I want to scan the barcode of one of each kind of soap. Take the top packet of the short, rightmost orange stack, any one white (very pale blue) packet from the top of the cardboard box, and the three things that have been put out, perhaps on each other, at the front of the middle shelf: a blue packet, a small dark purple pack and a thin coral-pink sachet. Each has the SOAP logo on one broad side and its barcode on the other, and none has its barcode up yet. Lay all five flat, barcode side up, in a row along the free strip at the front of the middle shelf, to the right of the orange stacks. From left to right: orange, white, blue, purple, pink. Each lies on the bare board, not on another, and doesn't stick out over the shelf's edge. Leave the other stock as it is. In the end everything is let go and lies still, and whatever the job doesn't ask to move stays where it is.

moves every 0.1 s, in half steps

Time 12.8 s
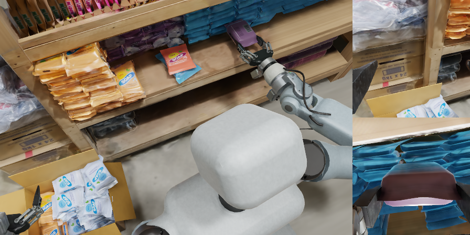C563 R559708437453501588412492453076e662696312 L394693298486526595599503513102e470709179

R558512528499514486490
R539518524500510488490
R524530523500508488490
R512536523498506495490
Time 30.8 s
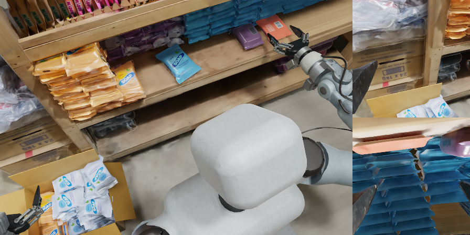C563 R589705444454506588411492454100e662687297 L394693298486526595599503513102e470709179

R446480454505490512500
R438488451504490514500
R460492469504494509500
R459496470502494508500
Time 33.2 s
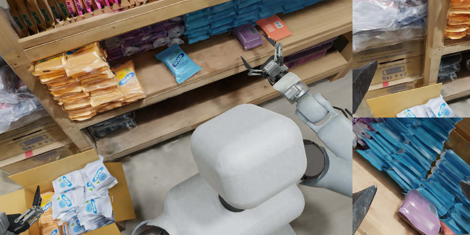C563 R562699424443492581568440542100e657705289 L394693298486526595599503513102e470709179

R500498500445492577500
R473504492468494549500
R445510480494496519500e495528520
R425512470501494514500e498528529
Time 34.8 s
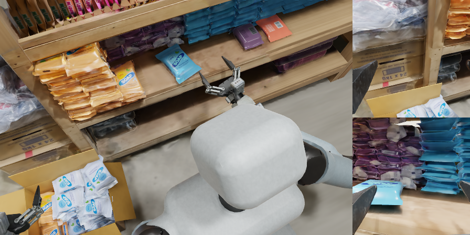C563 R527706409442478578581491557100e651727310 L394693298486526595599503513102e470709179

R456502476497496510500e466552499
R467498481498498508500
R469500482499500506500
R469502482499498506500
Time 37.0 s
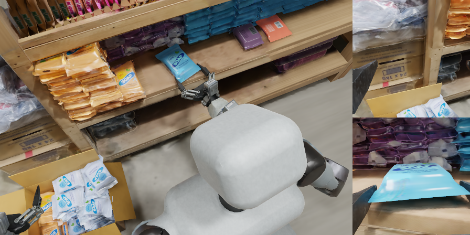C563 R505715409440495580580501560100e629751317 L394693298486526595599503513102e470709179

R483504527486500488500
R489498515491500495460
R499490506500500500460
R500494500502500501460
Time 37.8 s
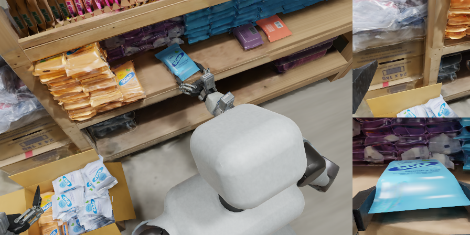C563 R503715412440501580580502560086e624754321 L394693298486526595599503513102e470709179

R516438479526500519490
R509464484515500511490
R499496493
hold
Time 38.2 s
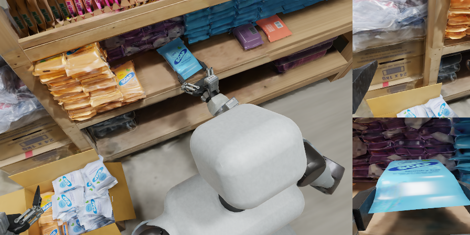C563 R505708410441488580581501559086e627752319 L394693298486526595599503513102e470709179

R499496497
R501496498
R501496498
hold
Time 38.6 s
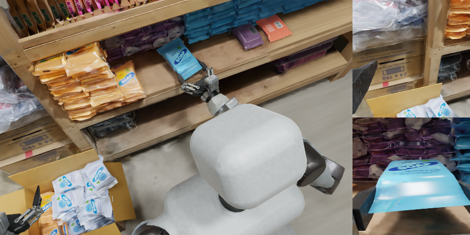C563 R505708409441488580580502559086e629751318 L394693298486526595599503513102e470709179

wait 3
R528494507506498497490
R557488513513496493490
R570486519516496493490 Le510460487
R570486514514498492490 L506520510500496500500e520456484
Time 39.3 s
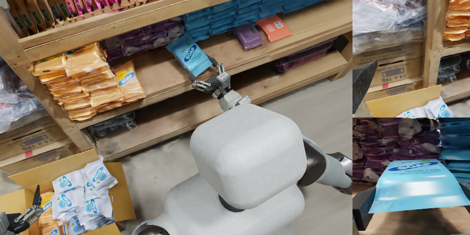C563 R515705411438483577579494562086e641740315 L394693299486526596599503514102e471707178

R572488511515500490490 L507546516496492500500
R570486507515500490490 L518548526498496499500
R570488505513502489490e534442434 L518544529497496501500
R572488502513502489490e522452423 L517544528499494502500e523482492
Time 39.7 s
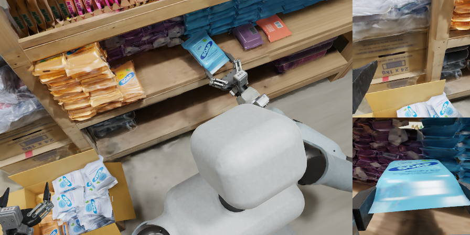C563 R529701412437479575577483561086e651727306 L396703303480528594598504519102e475706177

R572488499514504492490 L519542527500494500500e523480492
R545494502534512464490 L521556528498492499500
R516504504553520438490 L521560532499492502500
R503504504536514456490 L520540525
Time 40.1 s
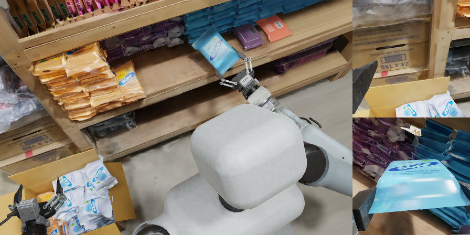C563 R536699411437477574572448545086e653720299 L399714308475530592597506525102e479705176

R503506504536516456490 L521540523501494498500
R503504502553520438490 L516552525500488500500
R500502500536514456490 L521538523
R503502504536516456490 L522538522503496499500
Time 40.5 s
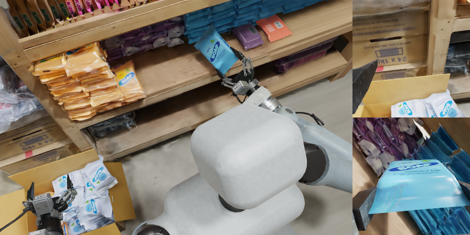C563 R536699411438476575551415516086e656716301 L401723313469530590595507530102e482707177

R500500500553520438490 L520552522501490503500
R500502500537514454490 L522542517503494499500
R502502501536514456490 L526540519503494499500
R502500501553518438490 L520554518502490501500
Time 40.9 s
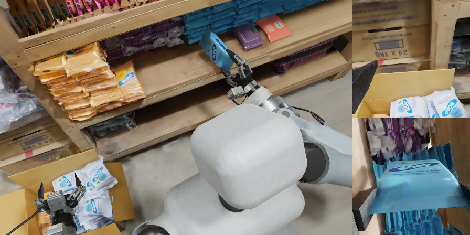C563 R535700410437476574513403480086e658710306 L404734316463530588593509536102e484709177

R499502502536514456490 L525540516504494497500
R501504503536514456490 L523542513504494497500
R500502500553520438490e507474520 L523554513503490502500
R502502501539514455490e502496505 L521542512503492499500
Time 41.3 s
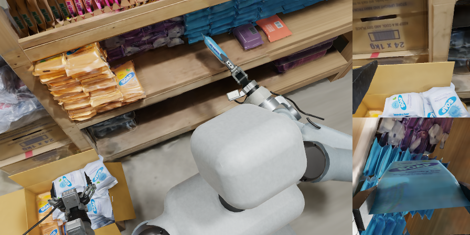C563 R534701410437476573474417450086e661703310 L408744319458529586591510541102e487712178

R503500504538514457490 L525544509505492498500
R503500504552520440490 L526554507506490501500
R503502504536516456490e500502500 L521548503504492497500
R503502502536516456490e496520486 L520546502504494497500
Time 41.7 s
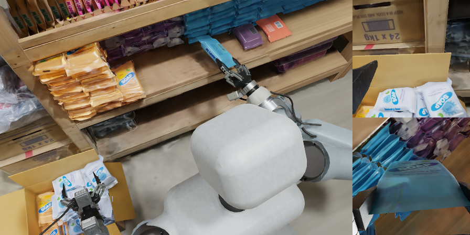C563 R534702410436477573443451434086e661701312 L413752321453526584588511546102e490715180

R503496502554520441490 L524556502506490501500
R501496503537514459490 L520550497505492498500
R507512520513516482490e495522509 L522550498505492498500
R513520535505522487490e490534522 L523558497505490503500
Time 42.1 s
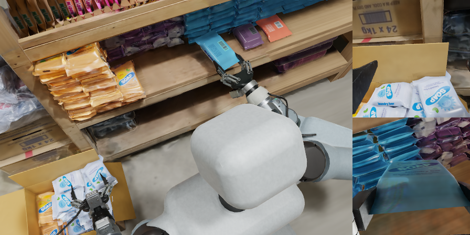C563 R535703413440477576425483436086e660703314 L417762322448522583585513550102e495720182

R509514528502516492490 L521552496504492497500
R508512527500516491490 L520552493505492498500e501508503
R512518539502522488490 L525556493508490502500e499512506
R506512526503516490490 L525556493504494497500
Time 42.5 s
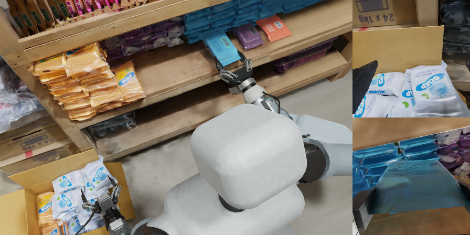C563 R538706419448481583417489446086e659707320 L421771322444518581583512555102e497723184

R504514530501516489490 L521552491505494498500
R507518541502524485490 L522554489508492502500
R501526539495518484490 L525568484505490498500e497518510
R491534532488510484490 L522560485505492498500e481514505
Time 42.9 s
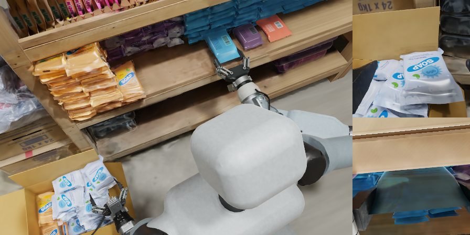C563 R538712427459489590409498458086e656709333 L426782321440513579580511559102e499728188

R493534524485506487490 L522548489504496500500
R495532518483502493490e493504517 L518542489504494500500
R499516511490500497516 L509524489504494497500e492506502
R500500504498500499516 L501512489e482498495
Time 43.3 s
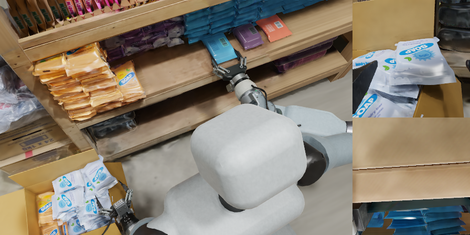C563 R537717429460499591409499460092e655709337 L429789320438511578578510561102e498731189

R501500503501500498514 L499502493
R501502503500500500505 L499502493
L498500492
L498502492
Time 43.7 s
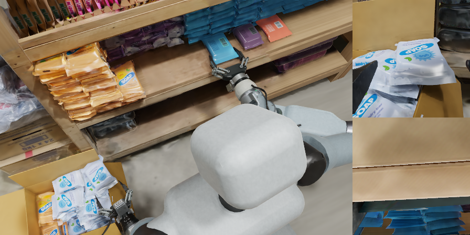C563 R537717429459499591409499459101e655709337 L429789320438511578578509561102e497731189

L498502495
R504484497506500501500
R504470493511500504500
R503468490510500506500 Le474496493
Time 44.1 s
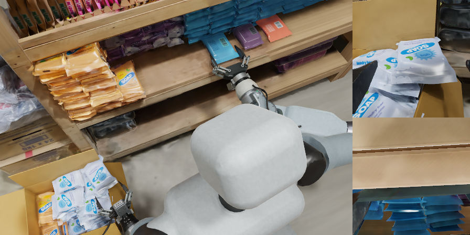C563 R538714429460494591409500459101e655709336 L428789320437511577578509562102e497731189

R503476490509500505500 Le468494491
R504478493507500504500 L503500502
R503484495505500503500
R500484496
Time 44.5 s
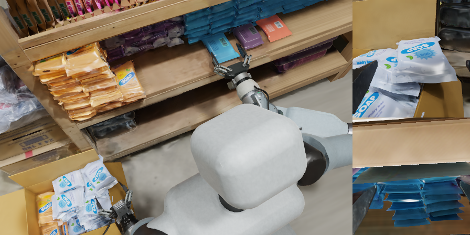C563 R538710428460489591409499459101e656709335 L429789320438511577578509562102e494730188

R500488496503500502500
R500488496 Le475496495
R503490495503500502500 Le475496495
R503488495
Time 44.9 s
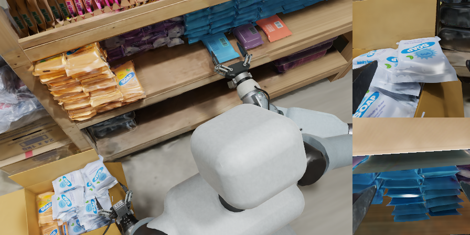C563 R539708427460487591409500459101e656709335 L429789319438511577578509562102e491730187

R502492497
R499496497
hold
hold
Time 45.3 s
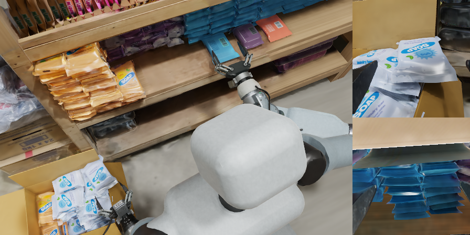C563 R539707427460486591409499460101e656709334 L429789319438511577578509562102e491730188

hold
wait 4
L489512519
L478524538500498500500
L470528545
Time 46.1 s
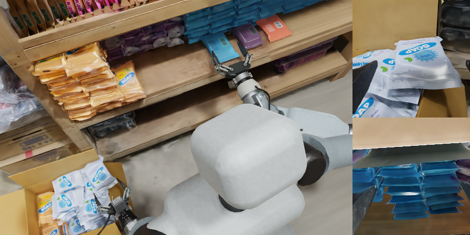C563 R539707427460486591409499459101e656709334 L426791324437511577578509562102e489735191

L470530541499498497500
L472526533
L477522528
L489516515498502499460
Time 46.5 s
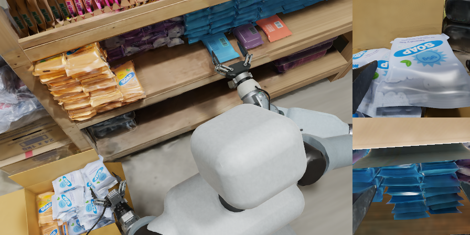C563 R539707427460486591409499459101e656709334 L420795331437512576577508563097e487742196

L498508503498502499460
L501506498497500501460
L501504498497500501460
L501504498498500499460
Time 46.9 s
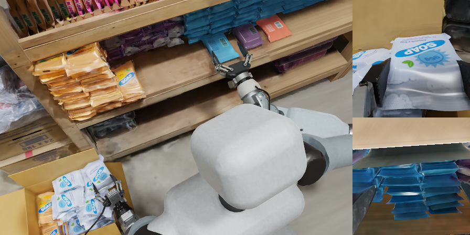C563 R539707427460486591409499459101e656709334 L420796331437512577578509562069e486742197

L501504498500500500460
L501504498500500500460
L514474478
L526444457
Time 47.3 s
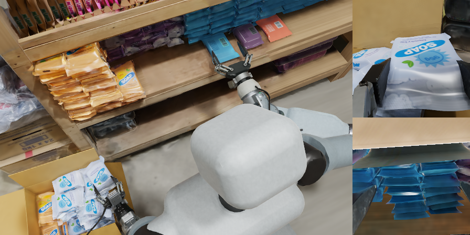C563 R539707427460486591409499459101e656709334 L422794328437513576578509562069e487739194

L548420484506510506490
L563414519512520511490
L572416536515524513490
L573420534513524514490
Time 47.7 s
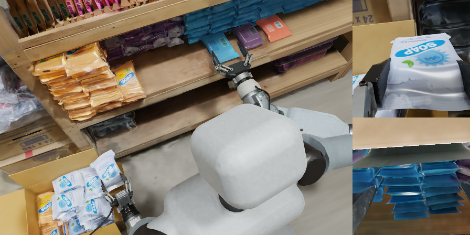C563 R539707427460486591409499459101e656709334 L433780330445504584583511554069e487732189

L572420531514524512490
L572418531515524513490
L544450520509514508490
L514482508
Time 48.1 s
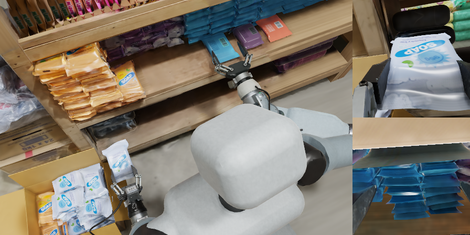C563 R539707427460486591409499459101e656709334 L445767335458494590589514543069e485730187

L502494501
L500494500
L502494501
L502494501e509500500
L500496500
hold
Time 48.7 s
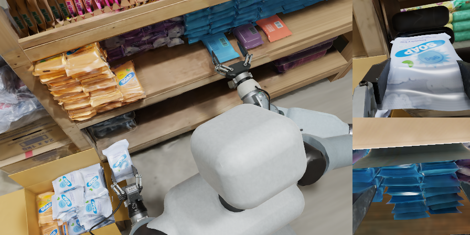C563 R539707427460486591409499459101e656708333 L446766335458493591590514542069e485729187

hold
hold
R527494497503498499500 L521482512501508503490
R554488494504498500500 L544464524500516504490
R572486494505498498500 L554454530500518504490
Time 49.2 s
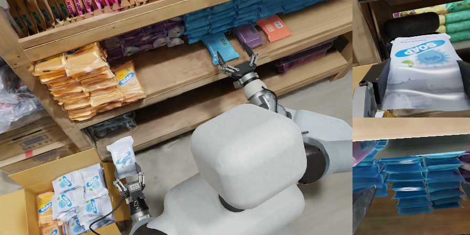C563 R545706426457484589410500457101e659706323 L451762338465493593592516536069e484729186

R548490497 L533470519501512503490
R551494499 L533470519501512503490
R559496497500496500500 L544464524500516504490
R577496497501496498500 L553450532502518505490
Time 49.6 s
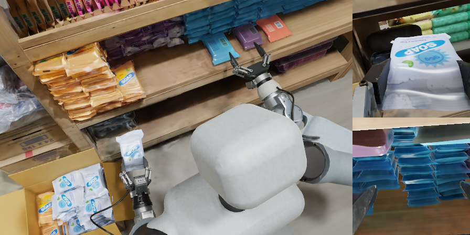C563 R553705424455484588411500454101e660705305 L458756342473492596594518528069e481728186

R554496503 L532470520502510505490e501504503
R553498504499500497500 L532468520503510504490e500508504
R560496499 L540462527502514505490
R581498502499498497500e489464430 L550448533503518506490
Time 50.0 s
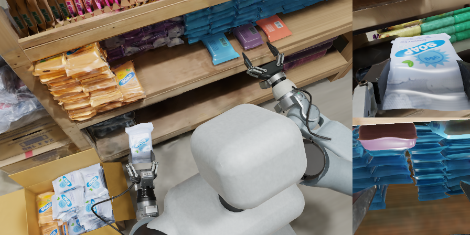C563 R566704423452485586413501452101e658701288 L467748347484491598596522518069e479729187

R551500503e495472463 L529466521503510504490
R553500507497500496500 L529468521503510504490
R561496502497496498500 L541462530499514506490
R580496504496498495500 L549448535501518507490
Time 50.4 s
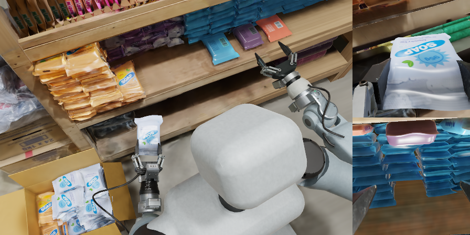C563 R576704423449487585414500448101e656696280 L474742353493491599596525509069e475732189

R554498505 L529462521503510504490
R552496506497500496500 L527466522503508504490e500522516
R560496504495494497500 L538462530502512505490
R581496507493496496500 L544444536506516506490
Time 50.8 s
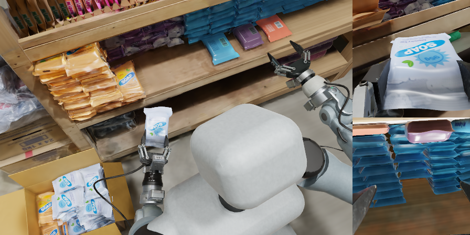C563 R587703423445491583416500445101e654693275 L481734358502490599596529501069e473737193

R555496508 L527462522504510505490
R551496508497500496500 L523464524503508504490
R555494504495496497500 L532458532502510505490
R574494507493498496500 L538440539506512506490
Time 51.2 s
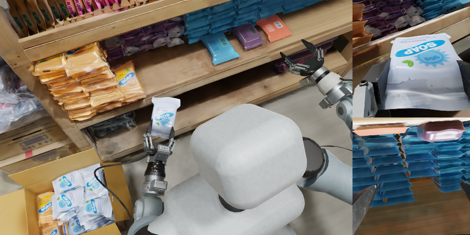C563 R595702423443495582418499443101e654690273 L486728363508489599595532496069e471743199

R549494507e501478498 L524460523504508505490
R538496505e502480501 L521462523504506505490
R534496501497498496500 L530456533502508505490e501548560
R544494504495498497500 L535438540504510505490
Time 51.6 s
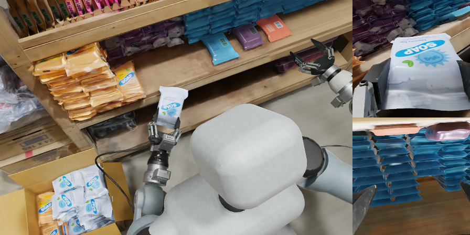C563 R605702423442498581419499442101e654686273 L492719370515488598593536490069e469752210

R531494506 L520458525505506503490
R513498505 L520460525504506505490
L529456535502508505490
L532438541506510506490
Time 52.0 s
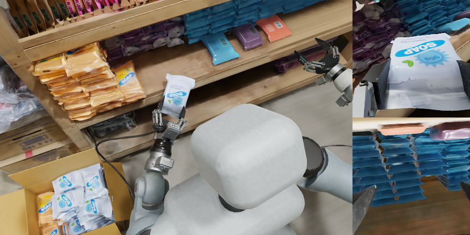C563 R607701424442499581419499442101e654686273 L496712375520488597591539486069e468759222

L519458524505508503490
L507484508514496545490
L501502503521488585490
L507502499524490596490
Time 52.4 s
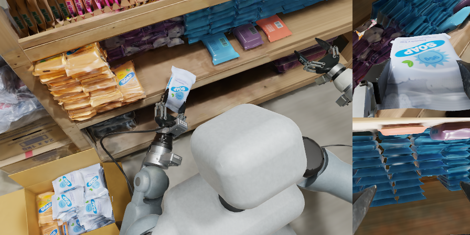C563 R607701424442499581419499442101e654686273 L498708378523486596567574495069e454759231

L504498500526488597490
L507498499526488597490
L507498499526488597490
L504500500526488597490
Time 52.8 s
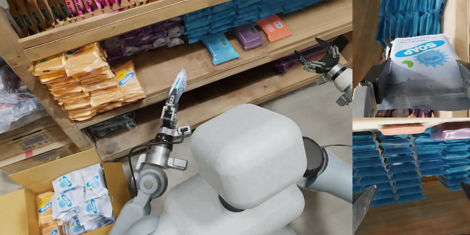C563 R607701424442499581419499442101e654686273 L498707378524483596499598517069e436751235

L504502500524488596490e446468522
L503502502524488596490e457472519
L502502501524488596490
L499502502526486597490
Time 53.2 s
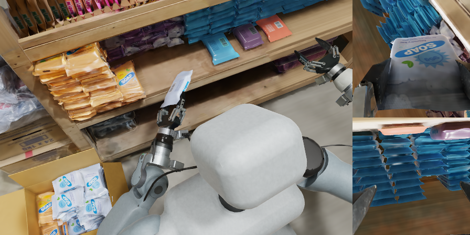C563 R607701424442499581419499442101e654686273 L498707378527484595432567530069e426745240

L501502503524486596490
L506498531504490562490
L508490559488490525490
L510472563489492515490e538552620
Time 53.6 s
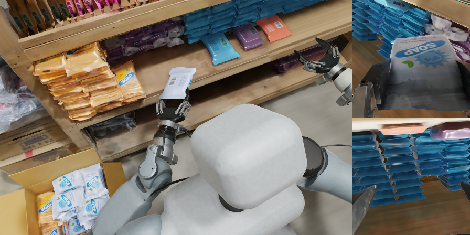C563 R607701424442499581419499442101e654686273 L499707385525495597410535525069e425746254

L514478565488488516490e549544629
L510480572488482516490
L516484557490488513490
L516492557492486514490
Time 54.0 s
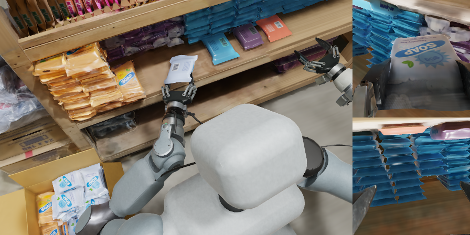C563 R607701424442499581419499442101e654686273 L502705398514506599404526512069e435752280

L516496566494480519490
L518498554497486514490e521472601
L518506554498482515490e512462594
L517510564501474523490
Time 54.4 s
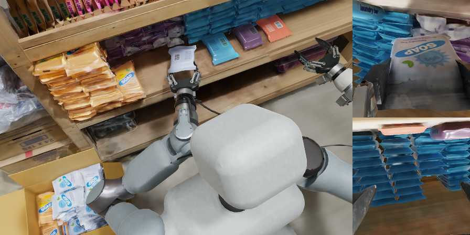C563 R607701424442499581419499442101e654686273 L504704409499509600401514498069e442749299

L523510545500486516490
L514514533503484515490
L505508535507476520490e534480554
L515538534498486515490e525486537
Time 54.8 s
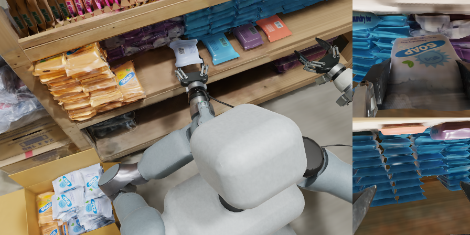C563 R607701424442499581419499442101e654686273 L508707416485506599401502485069e450747309

L502556529492492507490
L495556520491496500490
L498548515490500497490
L498528508494500499516
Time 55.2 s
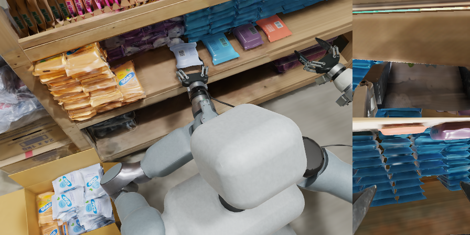C563 R607701424442499581419499442101e654686273 L508715420484510598401500484069e451747310

L495518504496498500516
L495514502497498501514
L497504501500500500505
L497504501
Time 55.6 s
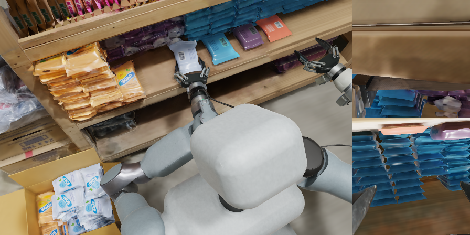C563 R607701424442499581419499442101e654686273 L507717420483511598401500483083e451747309

hold
hold
L500484496502500501500
L502472492504500500500
L502464492507500499500
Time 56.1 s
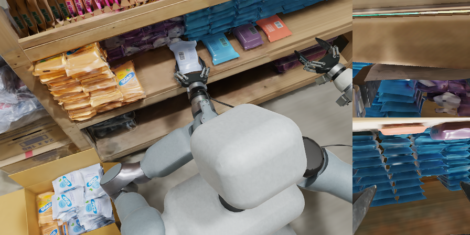C563 R607701424442499581419499442101e654686273 L508714419483510598401500483083e451747310

L502470492506500501500
L501476494
L503480495504500500500
L502482497
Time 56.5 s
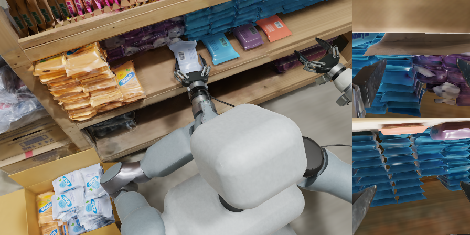C563 R607701424442499581419499442101e654686273 L508710418483507598401500483083e451746310

L502486497
L502484497502500501500
L501484498
L501484498504500500500
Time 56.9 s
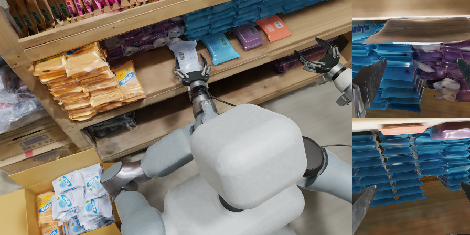C563 R607701424442499581419499442101e654686273 L508708417483506598402500483083e451746311

L501490498
L503496499
hold
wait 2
L490488474502510497500
